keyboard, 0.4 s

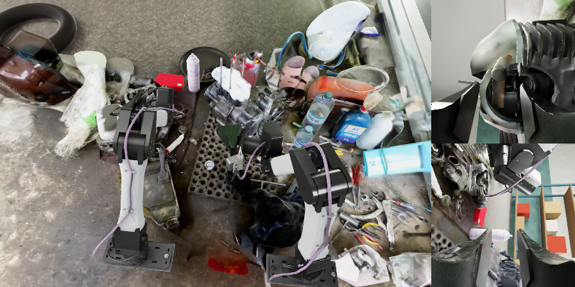R 35 768 517, -96 10 25, -7 -99 14, 32. L -345 813 616, -97 11 20, 10 99 -8, 53. Camera 1012, 2 85 52, 100 -2 0

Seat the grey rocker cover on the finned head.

R> x1 L> a4 f1 x1
